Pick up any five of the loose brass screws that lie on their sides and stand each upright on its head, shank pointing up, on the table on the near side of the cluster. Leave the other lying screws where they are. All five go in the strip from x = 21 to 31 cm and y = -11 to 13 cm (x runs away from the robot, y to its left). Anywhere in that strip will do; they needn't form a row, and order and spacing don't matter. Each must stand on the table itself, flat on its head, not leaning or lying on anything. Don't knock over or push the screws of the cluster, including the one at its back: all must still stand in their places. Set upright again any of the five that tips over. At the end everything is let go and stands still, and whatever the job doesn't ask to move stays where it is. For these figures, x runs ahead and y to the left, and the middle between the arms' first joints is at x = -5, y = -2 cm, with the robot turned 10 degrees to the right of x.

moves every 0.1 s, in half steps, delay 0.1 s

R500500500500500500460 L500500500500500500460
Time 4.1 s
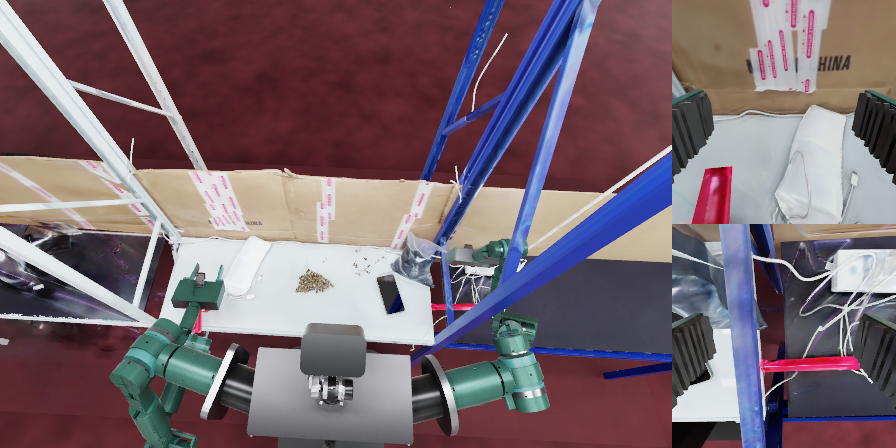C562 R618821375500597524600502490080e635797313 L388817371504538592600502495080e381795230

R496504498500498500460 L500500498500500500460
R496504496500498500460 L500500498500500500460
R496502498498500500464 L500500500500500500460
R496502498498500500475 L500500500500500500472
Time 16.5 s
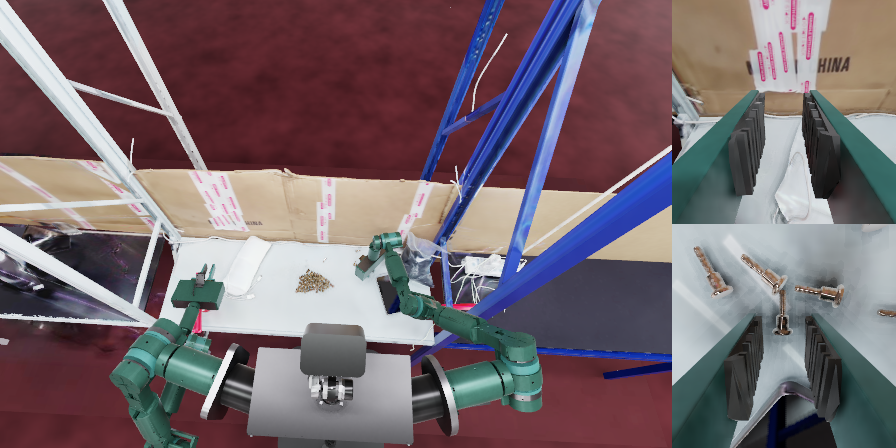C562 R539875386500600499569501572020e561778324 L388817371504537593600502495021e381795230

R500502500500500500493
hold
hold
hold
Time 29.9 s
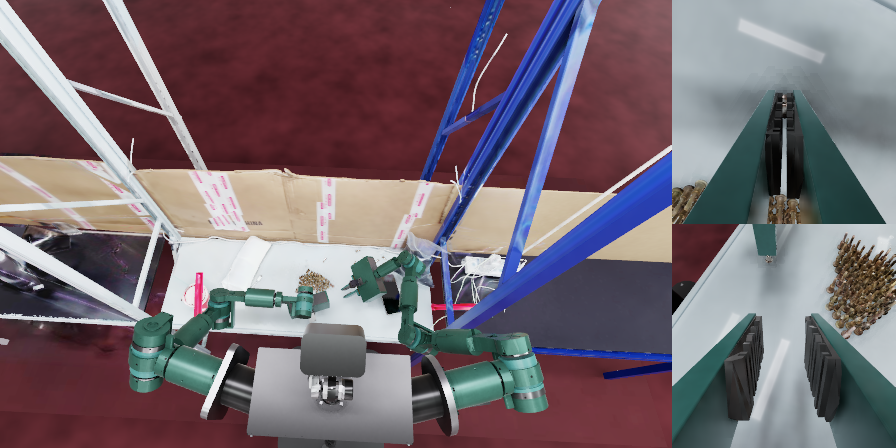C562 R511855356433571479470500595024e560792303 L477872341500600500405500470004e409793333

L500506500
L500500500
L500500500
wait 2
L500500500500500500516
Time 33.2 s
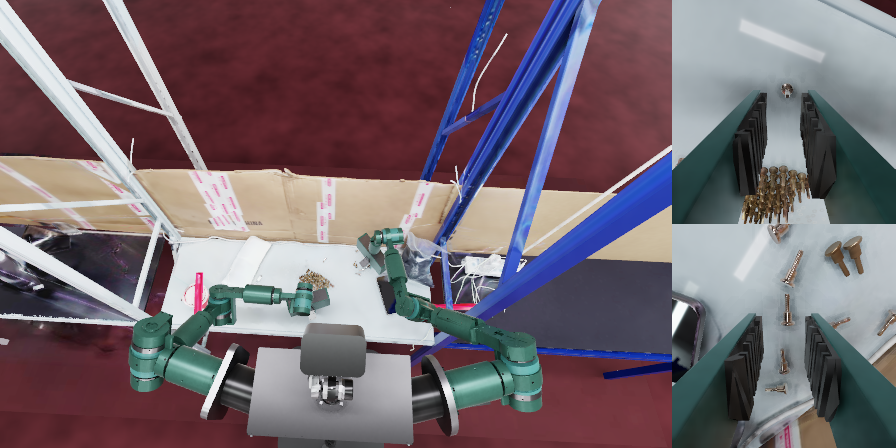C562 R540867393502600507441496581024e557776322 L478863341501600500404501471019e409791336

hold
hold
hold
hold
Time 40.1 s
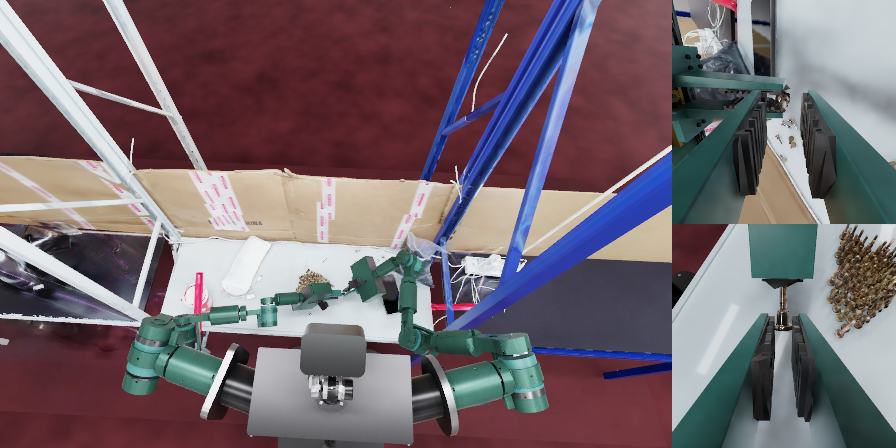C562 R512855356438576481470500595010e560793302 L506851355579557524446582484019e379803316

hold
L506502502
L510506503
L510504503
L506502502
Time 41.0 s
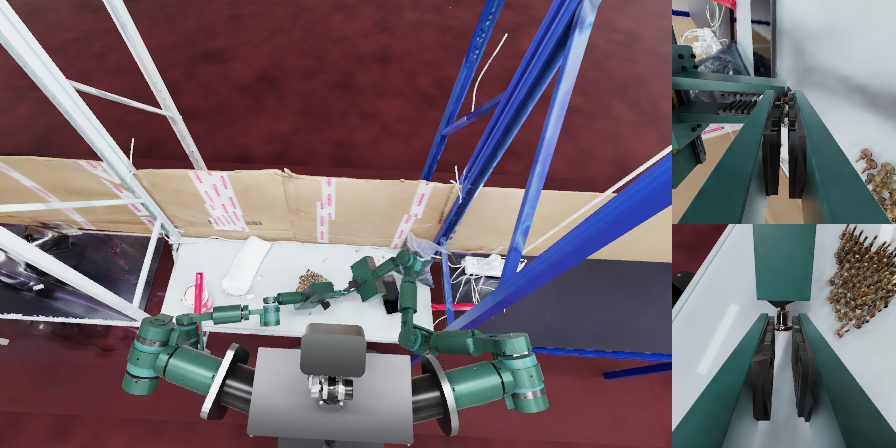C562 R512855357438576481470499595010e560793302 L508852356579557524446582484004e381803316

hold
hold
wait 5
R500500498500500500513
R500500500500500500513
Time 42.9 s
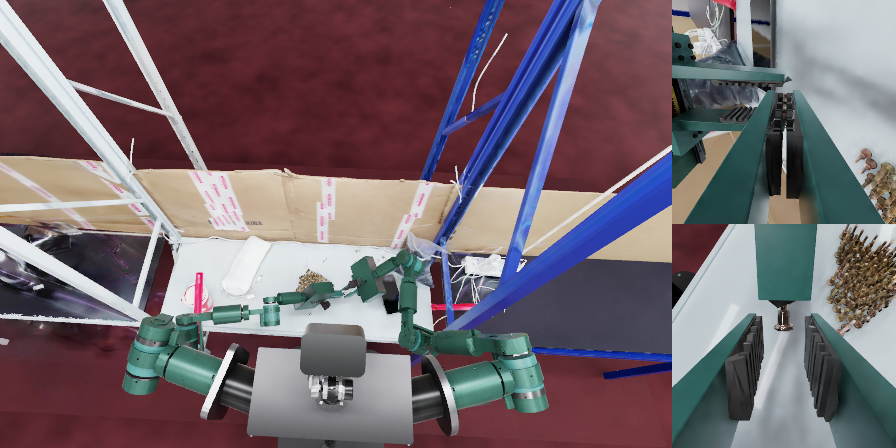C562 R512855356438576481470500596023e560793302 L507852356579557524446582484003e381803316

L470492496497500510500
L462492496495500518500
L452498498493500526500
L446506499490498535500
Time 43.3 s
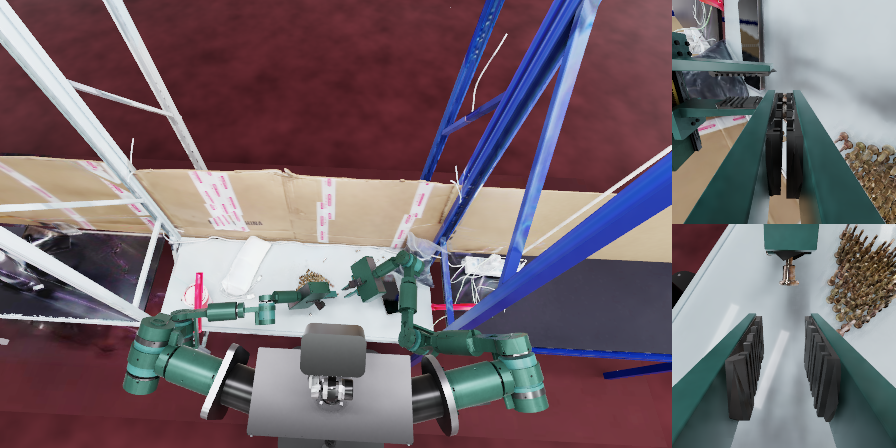C562 R512855356438576481470500596023e560793302 L500851354573565522438576481003e378800320

L440512501488498539500
L438518501488500539500
L440528503488500541500
L444536503488500543500
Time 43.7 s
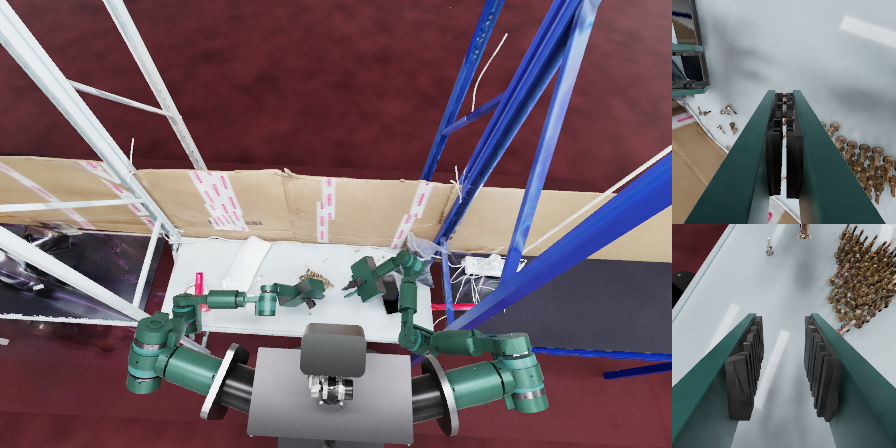C562 R512855356438576481470500596023e560793302 L487854354550585515419553474003e381794331

L454538502488502541500
L460540504488500541500
L472540503488500541500
L482538503488500541500
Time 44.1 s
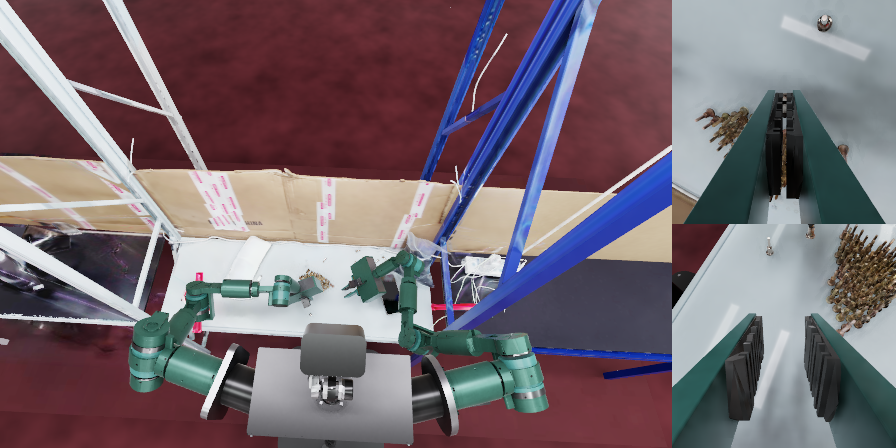C562 R512855356438576481470500596023e560793302 L477863354521598506407522471003e392789339

L490532502491500528500
L494528500493500518500
L494524500497500510500
L500518498
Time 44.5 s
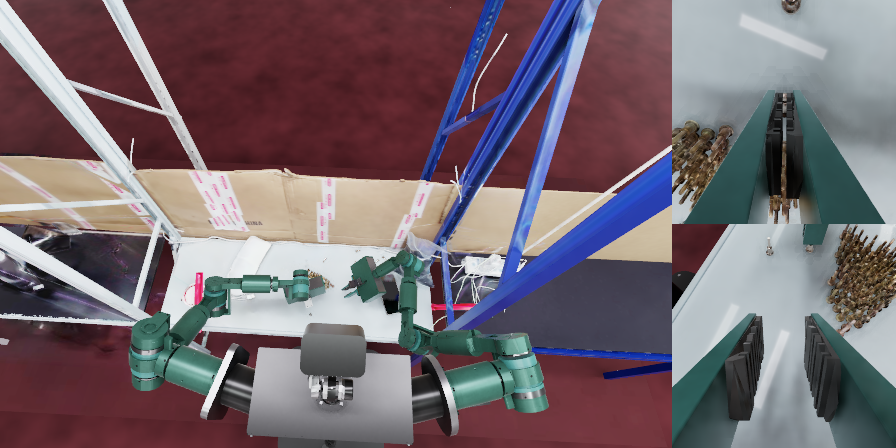C562 R512855356438576481470500596023e560793302 L474871355501600500405501470003e405787341

L500514498
L500508500
hold
hold
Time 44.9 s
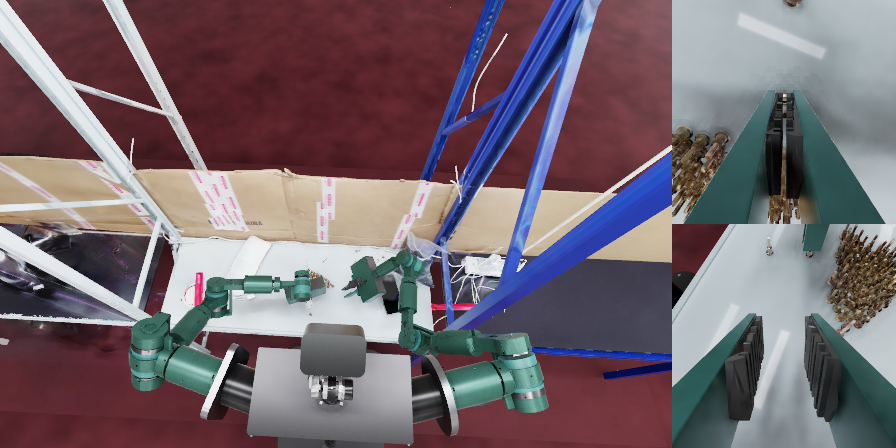C562 R512855356438576481470500596023e560793302 L474873355500600500405500470003e407787340

hold
hold
L500500498500500500516
L498500500500500500516
L500500500500500500509
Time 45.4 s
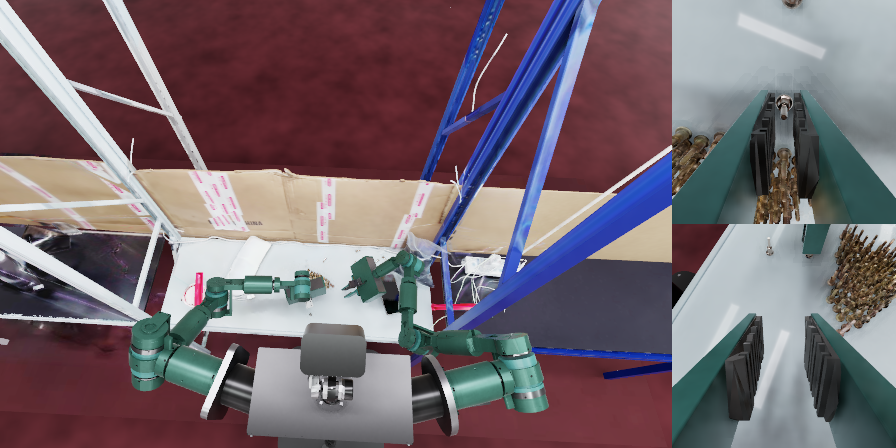C562 R512855356438576481470500596023e560793302 L474873355500600500405500470015e407787340

hold
hold
hold
L500488500
L500476500
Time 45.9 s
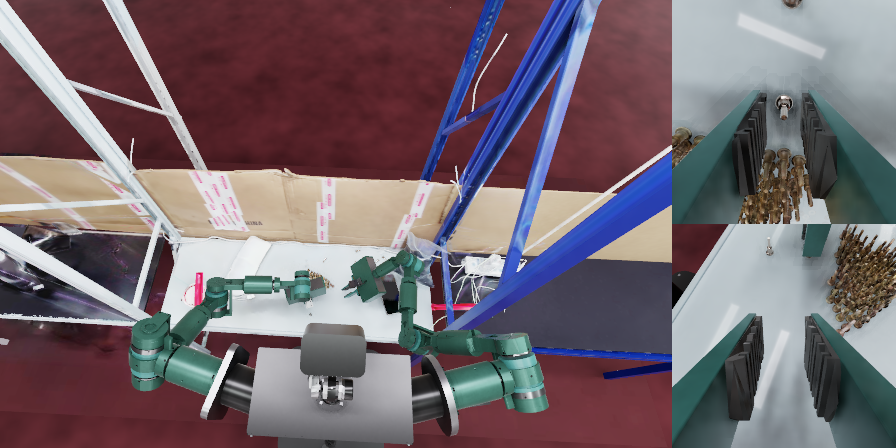C562 R512855356438576481470500596023e560793302 L474873355500600500404500470020e407787340

L498458500
L498442502
L500464502
L500492500
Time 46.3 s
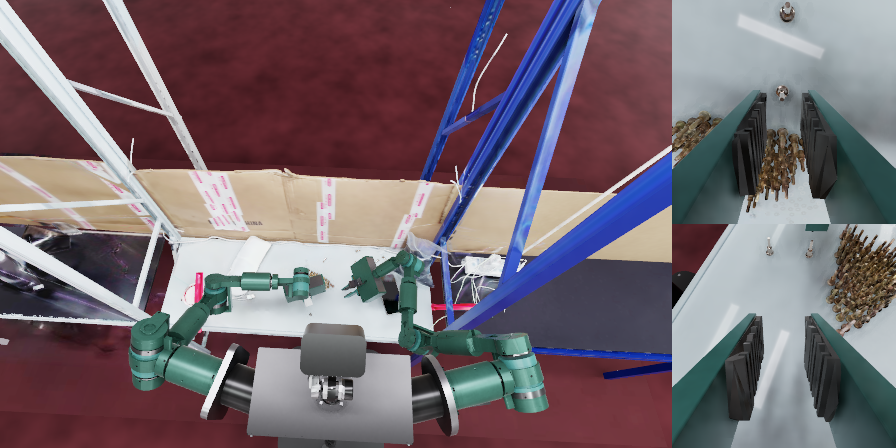C562 R512855356438576481470500596023e560793302 L474864355500600500404500471020e406785343

hold
hold
R502504506498500496500e500498506
R509518516497504486500e499492516
R519534529499508476500e495486522
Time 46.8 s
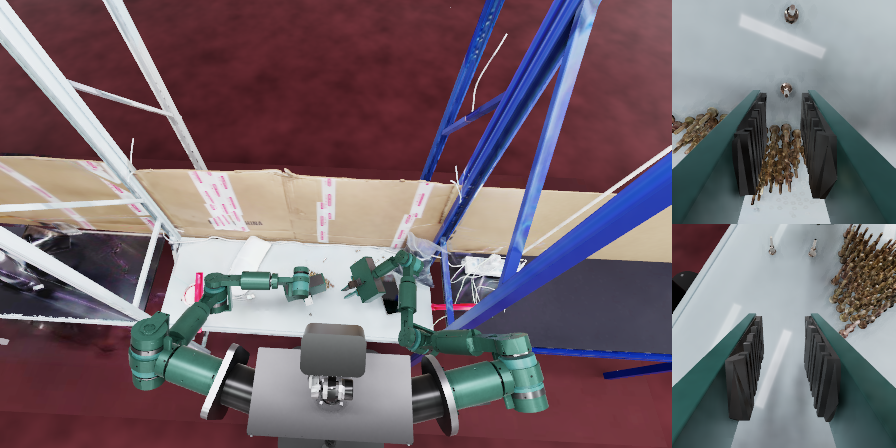C562 R513856357441578481472502596023e560791304 L474863355501600500404501471020e406784343

R530544545500508466500e494478534
R539546556504508458500e494472544
R549542568510508455500e494468544
R556532575514508455500e494464546
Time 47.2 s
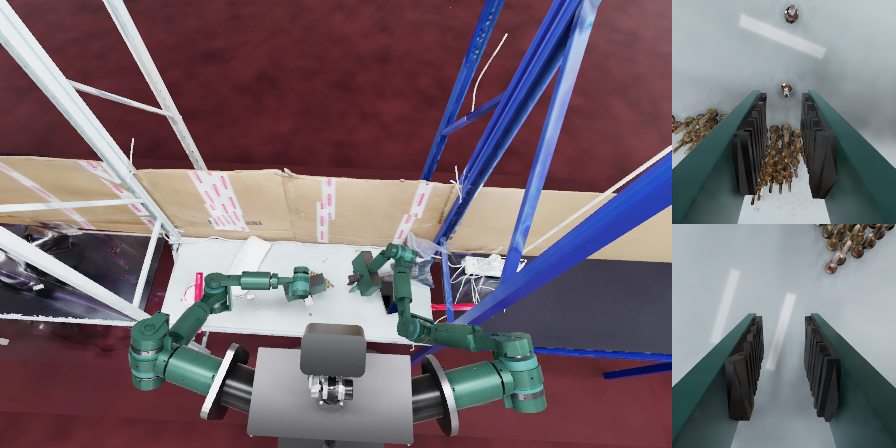C562 R519865367462591485478507597023e559787310 L474863355501600500404501471020e406784343

R556518579518506457500e494462544
R552506579520502461500e496464540
R544496572518500469500e498468536
R533490560517500477500e497474524
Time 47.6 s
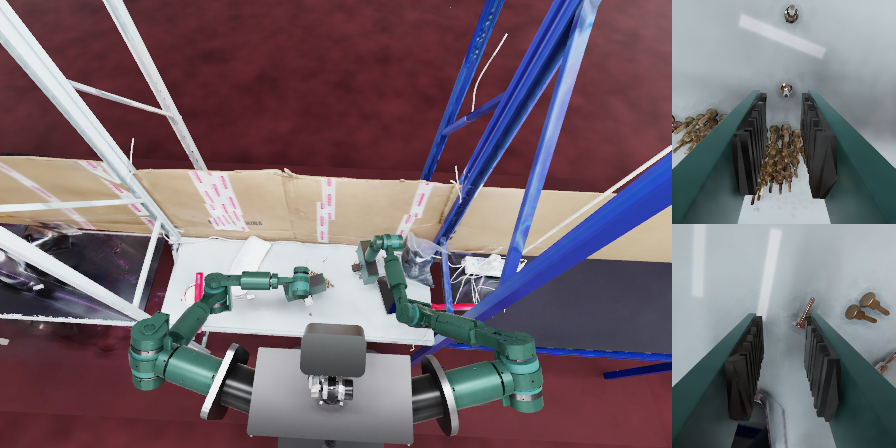C562 R531869383491600498484501599023e558780319 L474863355501600500404501471020e406784343

R520492537511500487500e497484512
R507496514e498496504
hold
hold
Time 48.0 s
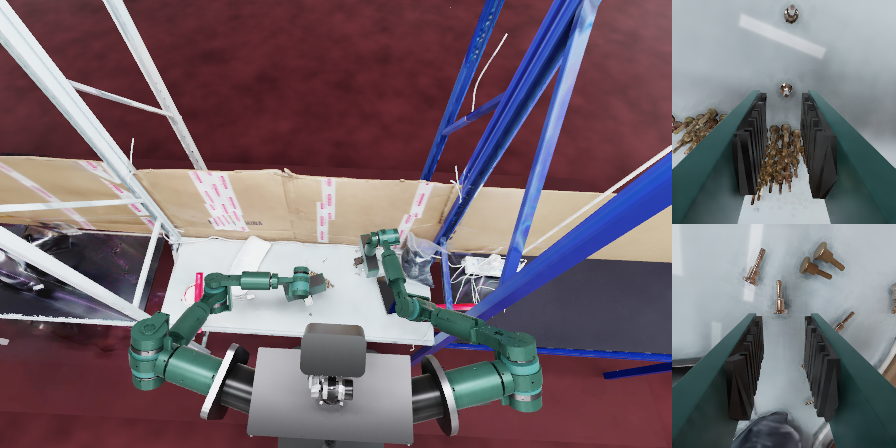C562 R535868390500600505483495598023e557777322 L474863355501600500404501471020e406784343

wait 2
R500510500e504498508
R498530504500498500500e515494521
R500542504e524490531
R504532504e519492525
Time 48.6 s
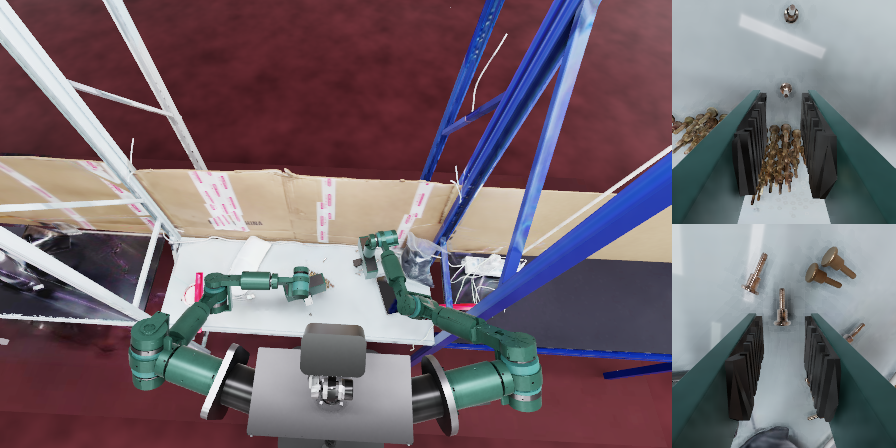C562 R534872390500600505482495598023e559776323 L474863355501600500404501471020e406784343

R502514502e511494513
hold
hold
hold
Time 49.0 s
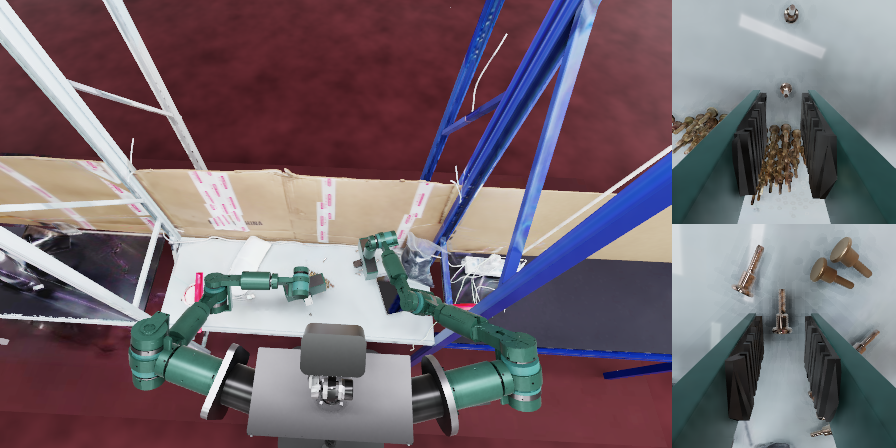C562 R534875390499600504482496598023e561776326 L474863355501600500404501471020e406784343

hold
R500500502500500500485
R500500502500500500485
R500500502500500500493
hold
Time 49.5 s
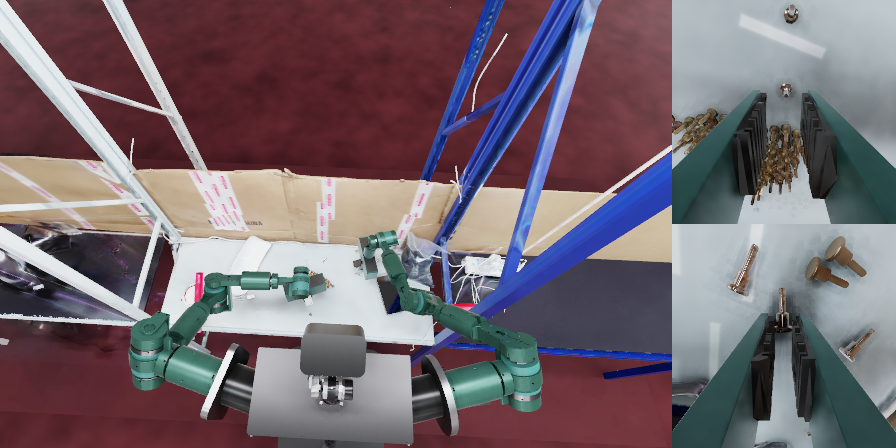C562 R534875390499600505482495598010e561775326 L474863355501600500404501471020e406784343

hold
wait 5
R500484500e491504488
R500456500e477506473
R500454498e475506471
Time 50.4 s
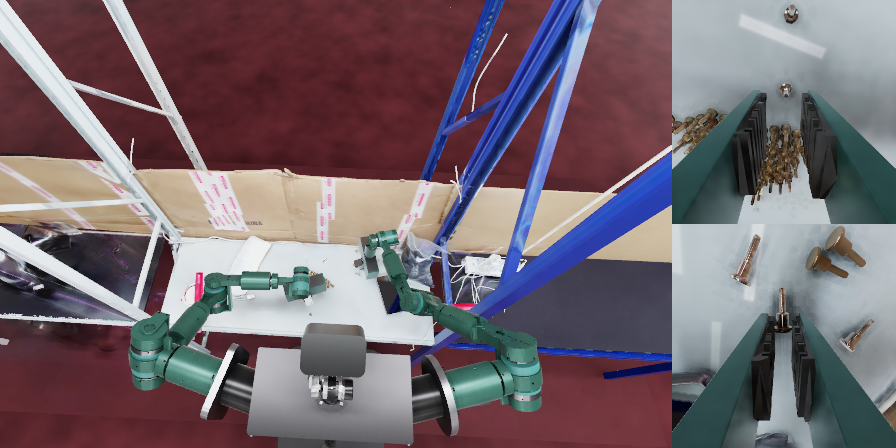C562 R535872390500600504482496598010e560776325 L474863355501600500404501471020e406784343

R496480494e487504483
R498496496
hold
hold
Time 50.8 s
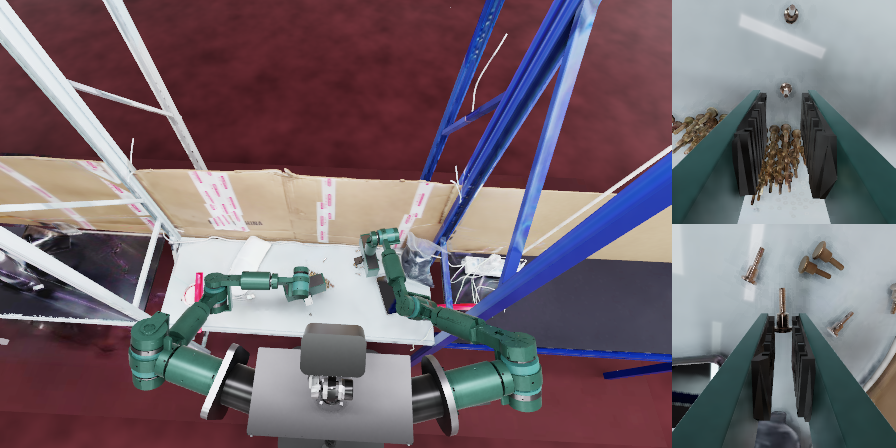C562 R535868390500600505483496598010e557776322 L474863355501600500404501471020e406784343

hold
R496502492498500502500e500504496
R485506471493500510500e501512488
R469510445483500523500e503522480
R456508426478500533500e505528474
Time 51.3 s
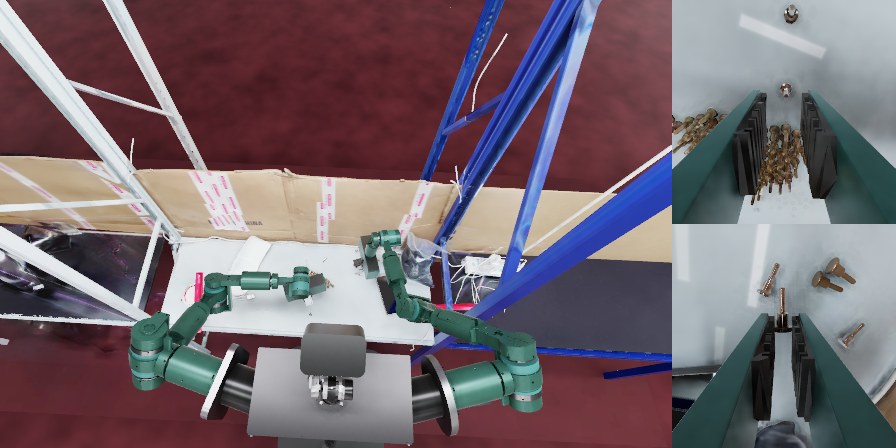C562 R532868386494600500482499598010e558778320 L474863355501600500404501471020e406784343

R446498419478500539500e504534466
R442486417478498545500e504536460
R444472423482496549500e506534458
R449460432489496551500e506534456
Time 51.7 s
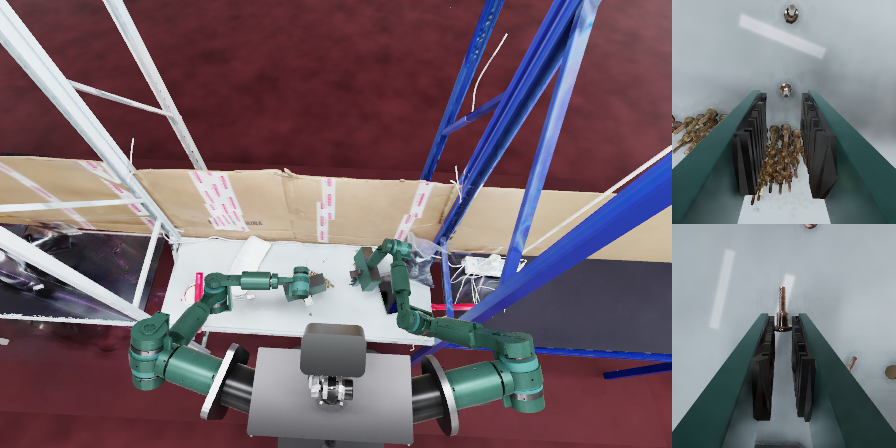C562 R519865367459590483478509597010e559786312 L474863355501600500404501471020e406784343

R459454444494494546500e506530458
R472454457500494540500e506524464
R482462469502496530500e504518470
R491476482501500516500e501510482
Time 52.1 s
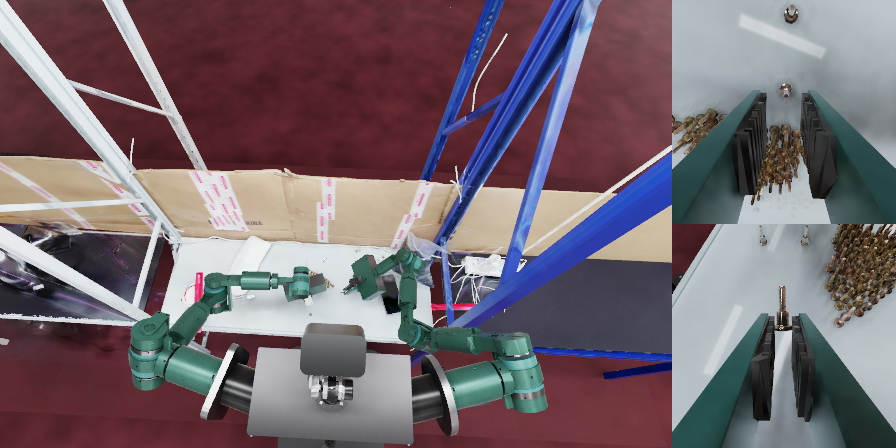C562 R513857358436574479472503596010e560791305 L474863355501600500404501471020e406784343

R498492494500500506500e500504492
hold
hold
hold
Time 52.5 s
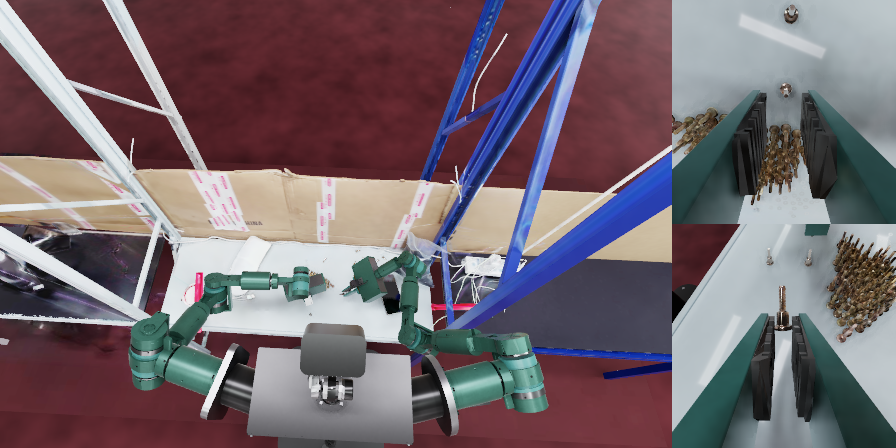C562 R512855356433571479472502596010e560792303 L474863355501600500404501471020e404785343

hold
L502492500503500490500
L502486500505500480500
L506482500509500472500
L512476499510500465500
L520472497510500461500
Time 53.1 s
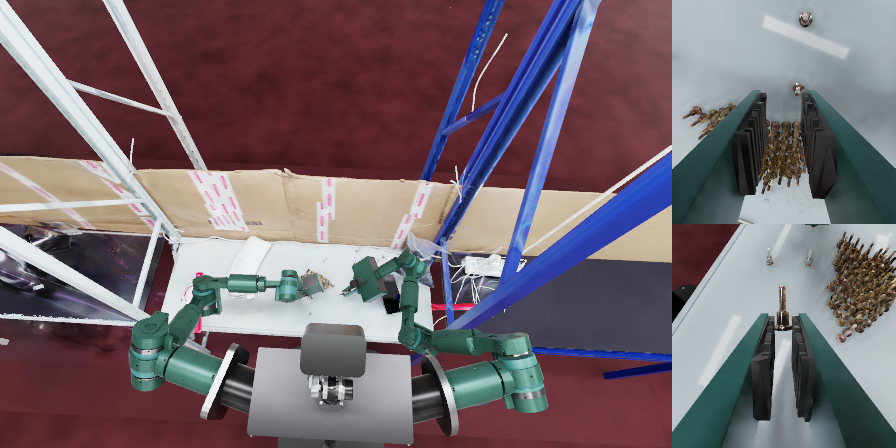C562 R512855356433571479472502596010e560792303 L476859355518598505406518471020e394787341

L530470496512498459500
L542470496514500455500
L548470496514500453500
L552476497514500453500
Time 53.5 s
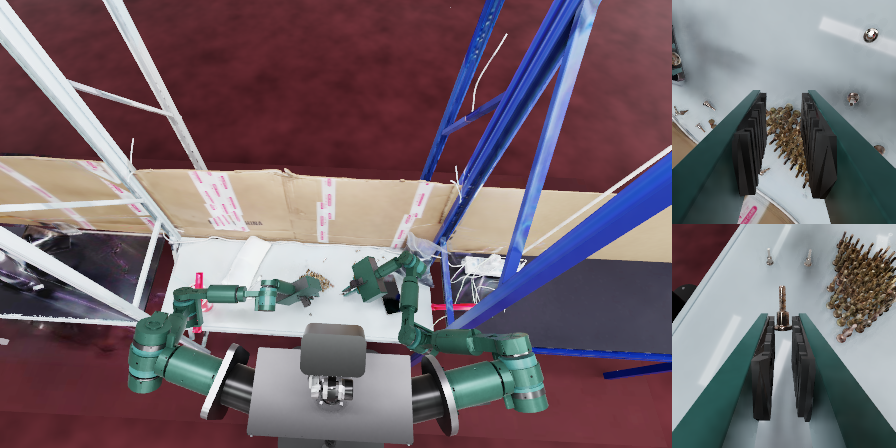C562 R512855356433571479472502596010e560792303 L484853354549586514418551475020e379793332

L558482497514500453500
L558490497514500455500
L556498497512500457500
L550504499505500478500
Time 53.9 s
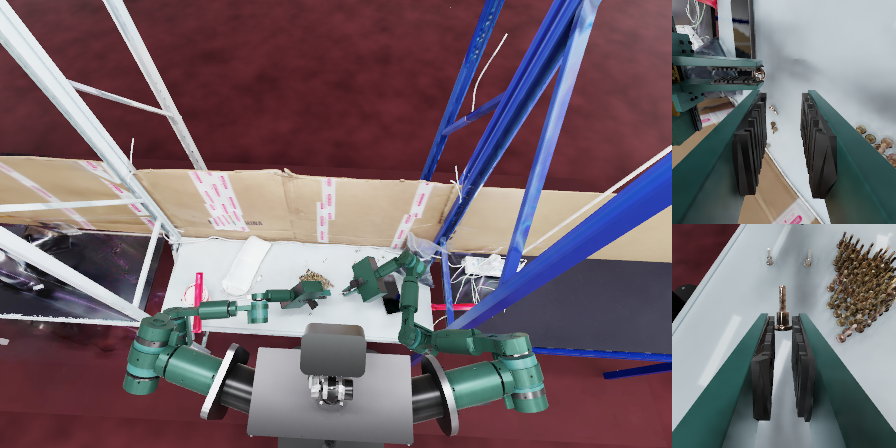C562 R512855356433571479472502596010e560792303 L496849354575562523441579482020e373799319

L544508502
L536508506
L528510505
L514506503
